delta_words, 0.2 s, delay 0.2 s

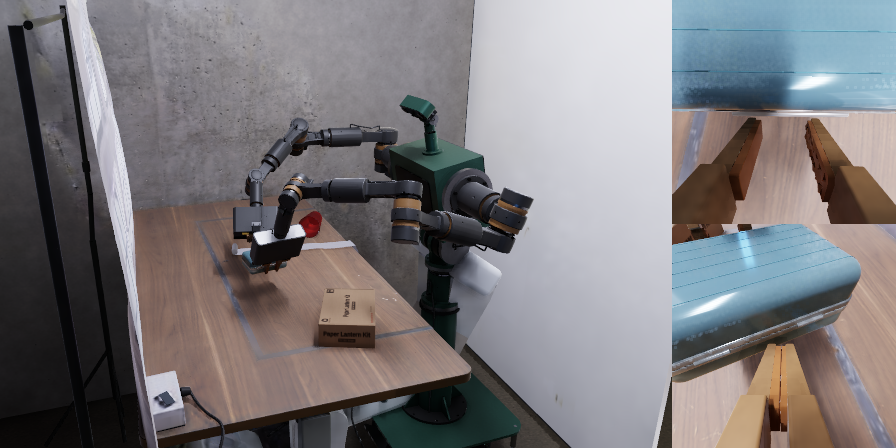R -237 699 1668, 7 64 -77, -99 -1 -11, 0. L -184 709 1573, -23 87 43, 87 -1 49, 24. Camera 803, 0 34 94, 100 0 0

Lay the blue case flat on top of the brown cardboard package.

R right 13 up 7 near 11 ccw 1 tipright 1 open 1 L right 10 up 9 near 8 tipaway 1 tipleft 1 close 1
